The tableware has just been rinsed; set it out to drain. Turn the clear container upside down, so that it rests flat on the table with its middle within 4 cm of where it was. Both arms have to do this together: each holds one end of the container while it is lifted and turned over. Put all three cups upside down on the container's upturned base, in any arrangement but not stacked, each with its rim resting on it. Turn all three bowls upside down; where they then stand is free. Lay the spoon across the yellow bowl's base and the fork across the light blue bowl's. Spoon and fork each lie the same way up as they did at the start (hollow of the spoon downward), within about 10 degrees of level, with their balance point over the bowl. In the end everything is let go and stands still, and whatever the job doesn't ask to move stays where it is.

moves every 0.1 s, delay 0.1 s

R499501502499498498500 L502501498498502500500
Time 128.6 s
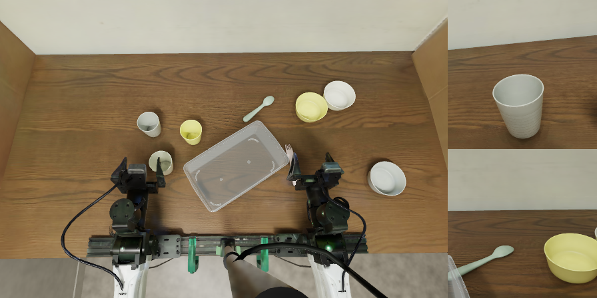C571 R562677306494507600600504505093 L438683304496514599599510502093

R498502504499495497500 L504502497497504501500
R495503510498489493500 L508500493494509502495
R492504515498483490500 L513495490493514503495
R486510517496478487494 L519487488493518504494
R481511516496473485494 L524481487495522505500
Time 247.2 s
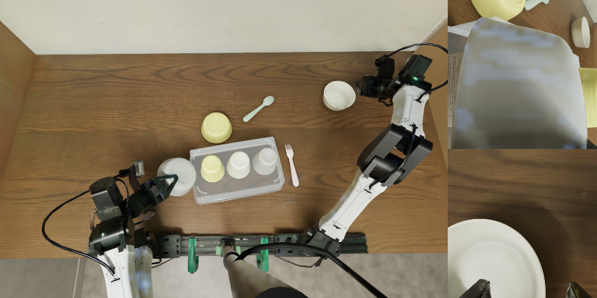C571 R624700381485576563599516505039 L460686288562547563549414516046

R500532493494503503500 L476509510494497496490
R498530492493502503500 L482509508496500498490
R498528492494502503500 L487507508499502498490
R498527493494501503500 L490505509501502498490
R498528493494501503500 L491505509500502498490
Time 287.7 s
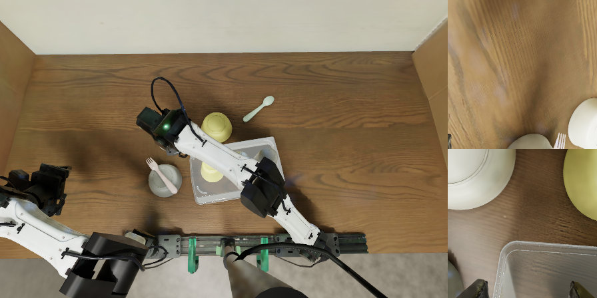C571 R472697322507596527596487524044 L390676285497586551529452583079

R533492524504519502500
R533486527506520504500
R535486528507520504500
R533484525506519504500
R535485525506520504500
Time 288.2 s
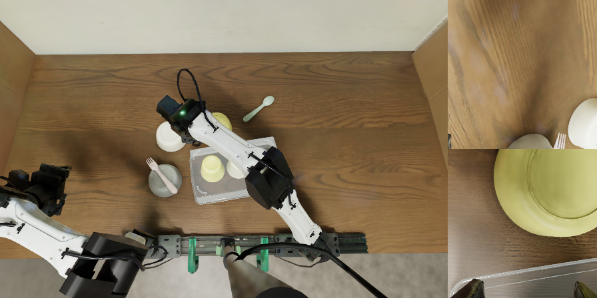C571 R485702332514596526599485502046 L390676285497586551529452583079

R535487526507520505500
R533487524507519505500
R535487524506520504500
R536488525506520504500
R532488524506519504500
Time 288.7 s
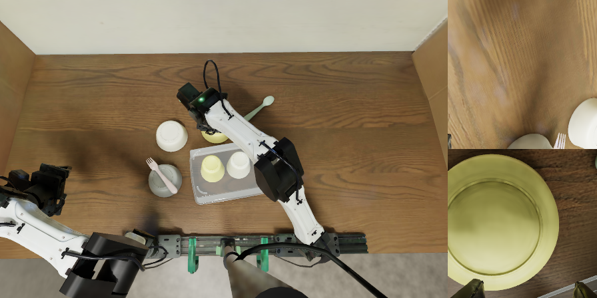C571 R498704341518595526597487479046 L390676285497586551529452583079

R535491524506520503500
R535493524506520503500
R532495523506519503500
R535499523505519503505
R536503523504520503505
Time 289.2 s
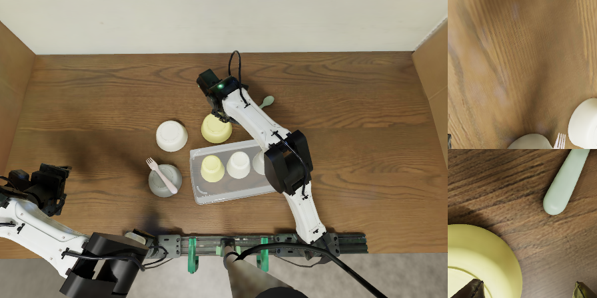C571 R510704351520594526590492457048 L390676285497586551529452583079

R534505521503519502500
R534510521502519502500
R530511521503519503500
R527507522504518503500
R517500518504513503500
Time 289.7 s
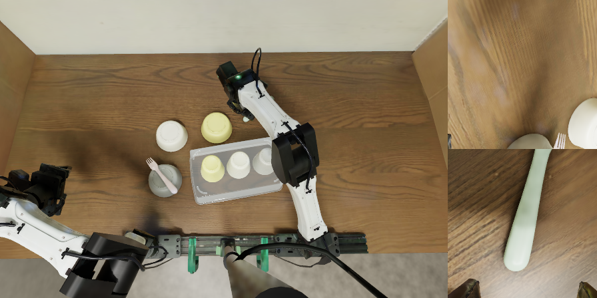C571 R524709357525595521578493438050 L390676285497586551529452583079

R512501516504511503500
R509503513504510503500
R510505512503509503500
R510505511503509502500
R509505510502508502500
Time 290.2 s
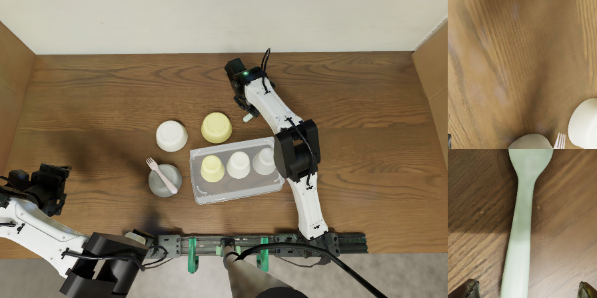C571 R528712361525595520572496431050 L390676285497586551529452583079

R506503509503507502500
R504502509503506502500
R503502508503505502500
R503505506502505502500
R504505505501505501500
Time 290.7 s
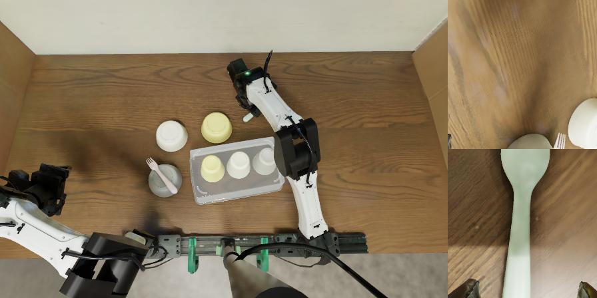C571 R528714362525594521569498428050 L390676285497586551529452583079

R505505503501504501500
R504503503501504501500
R504501502501503501500
R505501500500503500500
R505501500500503500500
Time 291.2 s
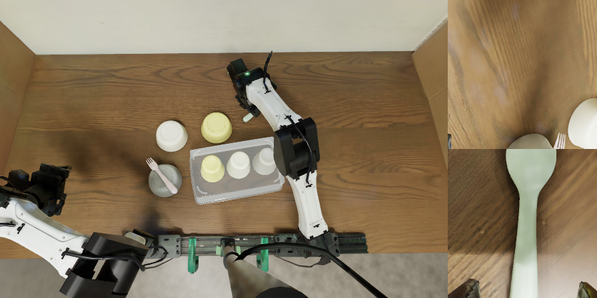C571 R528715363525594522568499427050 L390676285497586551529452583079

R504501500
R503501500
hold
hold
hold
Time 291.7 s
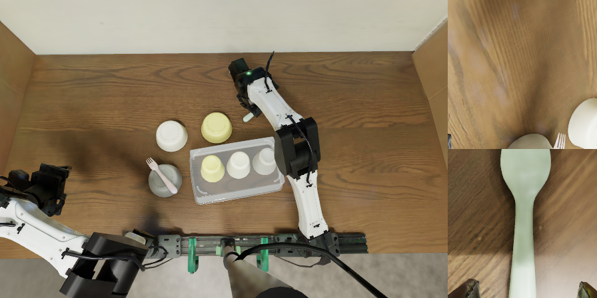C571 R529715363525594521566499425050 L390676285497586551529452583079

hold
R500504499
R500507499
R500507499
R499508501499501500500
R499509501
R498507502
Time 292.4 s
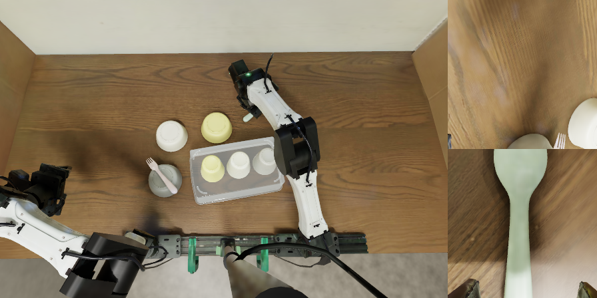C571 R530719362526595519566497425050 L390676285497586551529452583079

R498504503
R497504504
R498506503
R498508501
R499510500
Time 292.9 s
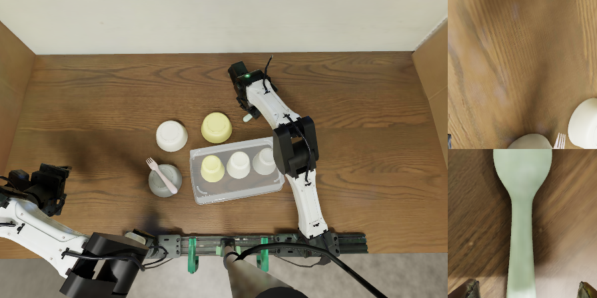C571 R530720363526595520566498425050 L390676285497586551529452583079

R499509500
R499510500
R499510500
R499509500
R499510500
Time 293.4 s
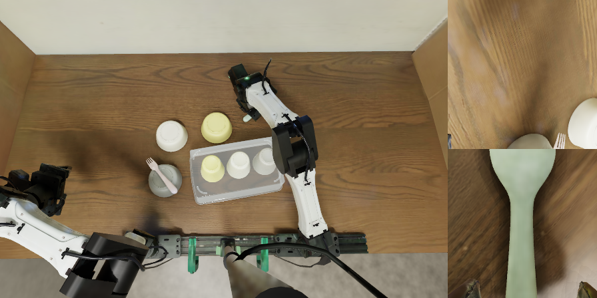C571 R530723363526595520566498424050 L390676285497586551529452583079

R499510500
R499509500
R499509499
R499509500
R500500500
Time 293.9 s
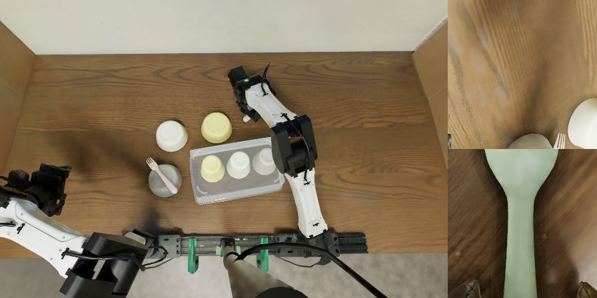C571 R529726363526594521565499424050 L390676285497586551529452583079

R500500500
hold
hold
R499500501501500500460
R499500501501500500460
R500501500500500500471
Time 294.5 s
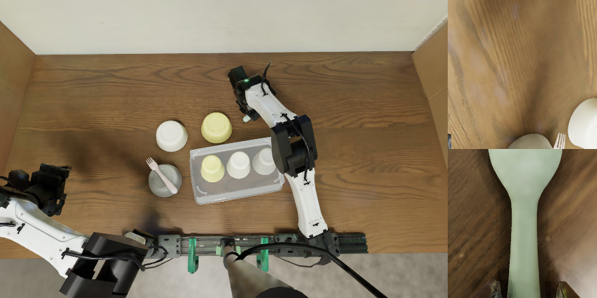C571 R529726363526594521565499424017 L390676285497586551529452583079

R500501500500500500484
R500501500500500500485
R500502500500500500485
hold
R500502500
R500497500
R500492500
R500479500
R499466502
R497452507503500502490
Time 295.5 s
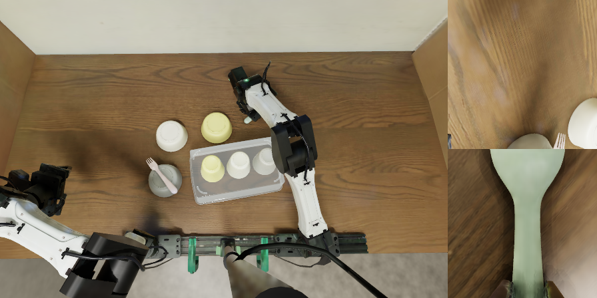C571 R531724361528595516565494425016 L390676285497586551529452583079

R495443511506500503490
R495454511507500503490
R495466510507500503490
R496473508506500503490
R496473508506500503490
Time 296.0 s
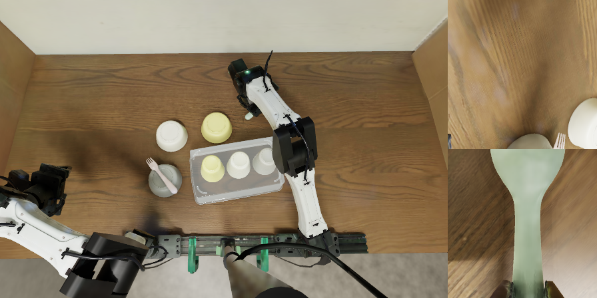C571 R530717362528595516565494425016 L390676285497586551529452583079

R496474508506500503490
R497475508506500503490
R497477506505500502490
R498480505504500502490
R498485504503500502490
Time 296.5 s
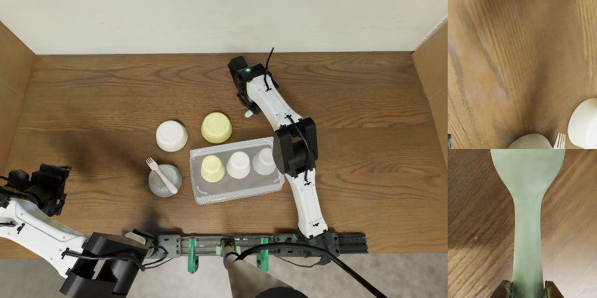C571 R530712364526594520565498424016 L390676285497586551529452583079

R499493502
hold
R500503498
R500503499
R500503499
R500503499
R500503499
R500503499
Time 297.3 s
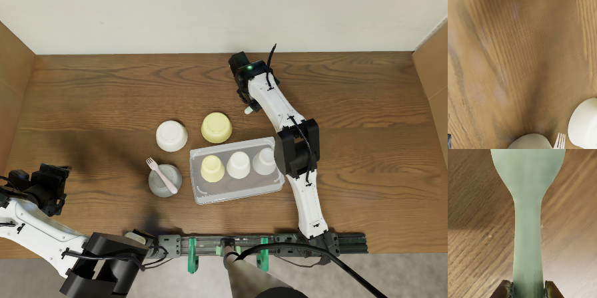C571 R529709364525594521565500424016 L390676285497586551529452583079

R500503499
R500503499
R500503499
R500503499
R500502499
R500503499
R500502499
R500503499
R494502496500498499490
R489501493500497499490
R477499484499494499490
R465494480500491499490
R461489481501490500490
R459486481503490500490
R461485481503490500490
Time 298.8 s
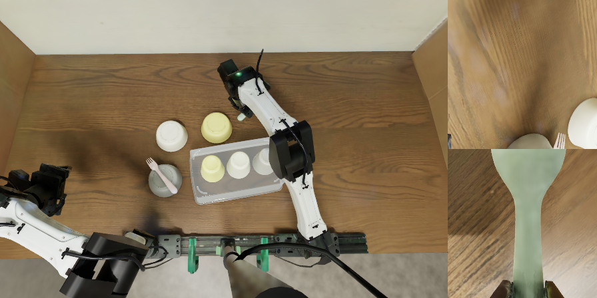C571 R519710358524595521572497431016 L390676285497586551529452583079

R464487481502491500490
R462488480502490500490
R461488478502490500490
R463488479502491500490
R466487480502491500490
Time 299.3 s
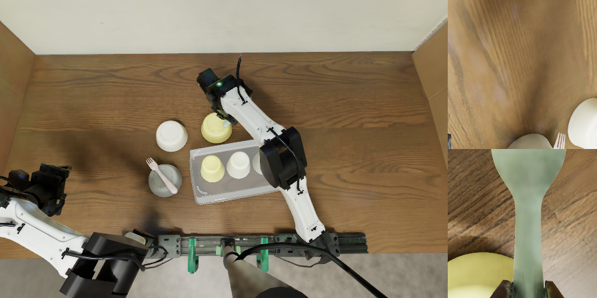C571 R505708350521595524581498441016 L390676285497586551529452583079

R472487484502493500490
R476486488502494501490
R478486492503495501490
R479486494504496502490
R481488495503496501490
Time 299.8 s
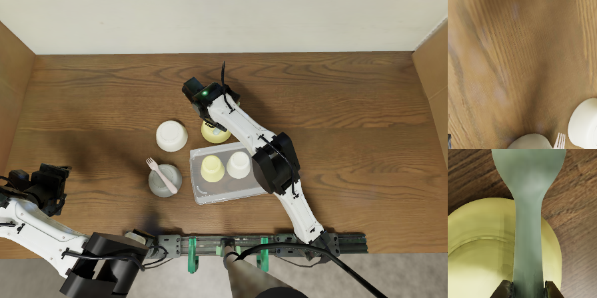C571 R497707345520595525585496447016 L390676285497586551529452583079

R483489495503497501490
R483490497503497501490
R484493496503497501490
R484494496503497501490
R486496496502497500490
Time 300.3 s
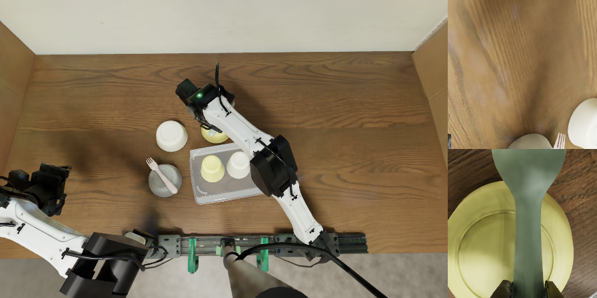C571 R494705343518595526586497450016 L390676285497586551529452583079

R489496497
R491496499
R493498499
R493499499
R494499499
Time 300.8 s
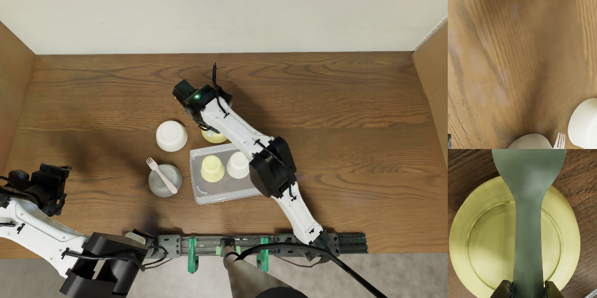C571 R491704342517595527587499451016 L390676285497586551529452583079

R497501500
R500503500
R501504501
R501504500
R501504500
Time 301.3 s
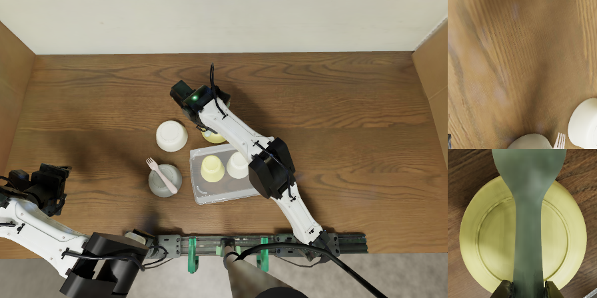C571 R490703342517594529588499452016 L390676285497586551529452583079

R501503500
R500503500
R500502500
hold
hold
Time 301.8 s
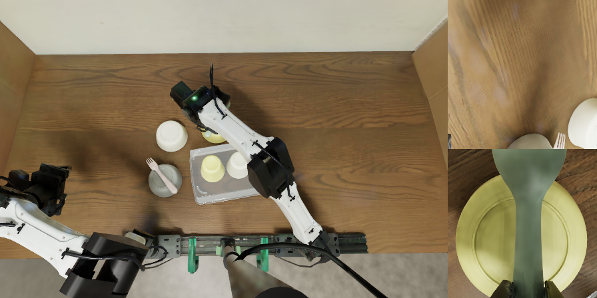C571 R491704342518594528587498452016 L390676285497586551529452583079

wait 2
R500506499
R500513498499500501490
R501522496
R502528495497500500490
R502524494497500500490
R502519495
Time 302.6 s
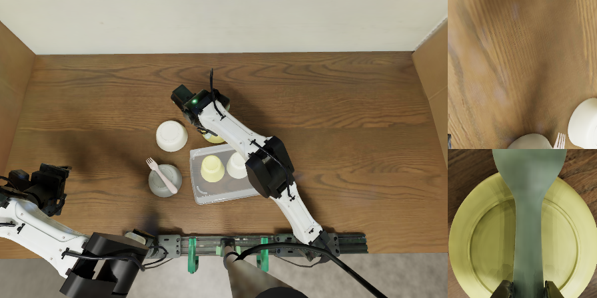C571 R490710342517594528587498452016 L390676285497586551529452583079

R502514495497500500527
R501511495497500500527
R501510495497500500520
R501510495
R501510495
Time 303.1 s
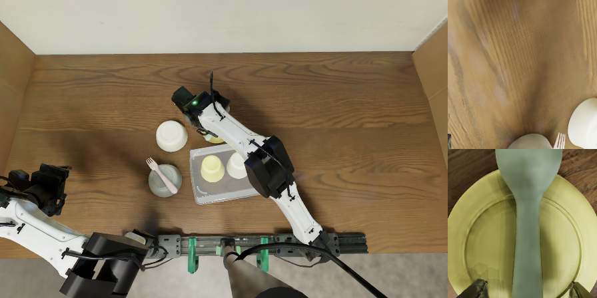C571 R490711342518594528587498452042 L390676285497586551529452583079

R501509495
R501502496498502500500
R500492498499503501500
R503472500501507501500
R503454504503511503500
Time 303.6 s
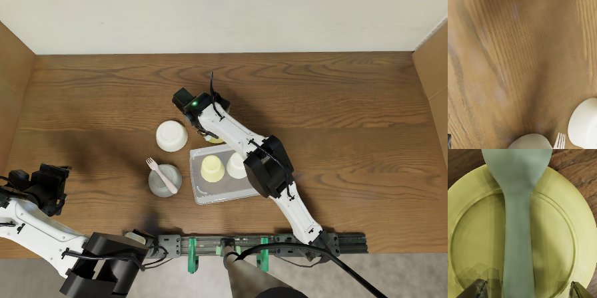C571 R492711340521595524586494449042 L390676285497586551529452583079

R515449509507514505500
R529456512508516505500
R543464509506516503500
R552461510507516503500
R551461508508515503500
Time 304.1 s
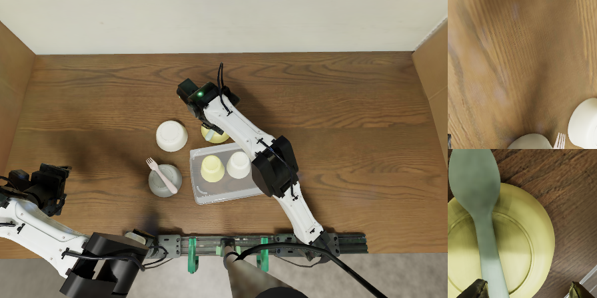C571 R501701341523595522576497435042 L390676285497586551529452583079

R548463507508513502500
R547466507508512502500
R546468507508512501500
R548468507508512501500
R549468507508512501500
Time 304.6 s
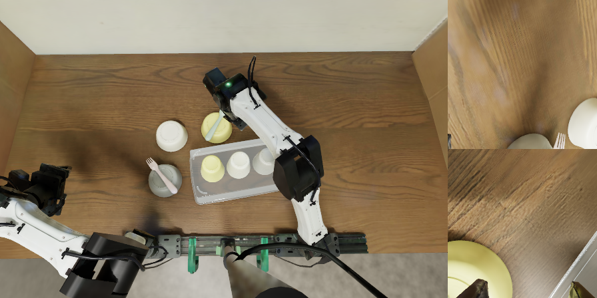C571 R518695343525594521565500424042 L390676285497586551529452583079

R548468506508512501500
R549468506508512501500
R549469506508512501500
R548470505508512501500
R548470504508512500500
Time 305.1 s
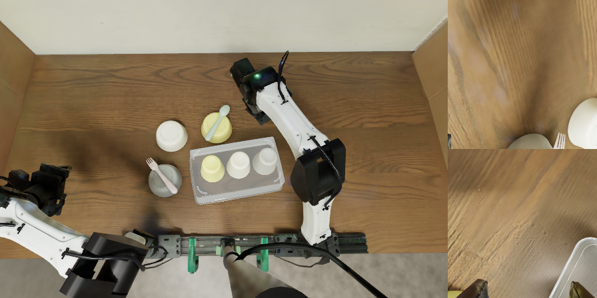C571 R536689345527594520553503415042 L390676285497586551529452583079

R548469503508512500500
R548470503507512500500
R545471502507511500500
R540473500506509499500
R533474499506507499500
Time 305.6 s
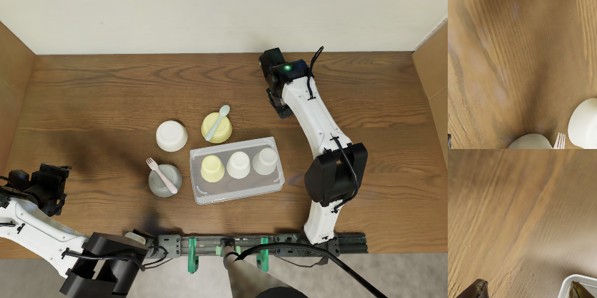C571 R551685347529594520539507408042 L390676285497586551529452583079

R528475498505506499500
R525476498505505499500
R522476499505504499500
R520475499506503499500
R518474499506503499500
